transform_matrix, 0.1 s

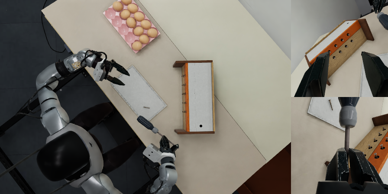R 278 -146 140, 33 63 -71, 77 26 59, 6. L 283 130 198, 43 -90 -4, -78 -35 -52, 41. Camera 288 -3 1221, 2 3 -100, 83 -56 0
right matrix: -0.548 0.769 0.330 0.278 0.737 0.256 0.626 -0.146 0.397 0.586 -0.707 0.140; gripper: 0.006
left matrix: -0.450 -0.782 0.432 0.283 -0.258 -0.349 -0.901 0.130 0.855 -0.517 -0.044 0.198; gripper: 0.041

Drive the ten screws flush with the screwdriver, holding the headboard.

right matrix: -0.533 0.768 0.355 0.287 0.748 0.230 0.623 -0.128 0.396 0.597 -0.697 0.152; gripper: 0.000
left matrix: -0.516 -0.760 0.396 0.285 -0.254 -0.306 -0.918 0.127 0.818 -0.574 -0.035 0.197; gripper: 0.042
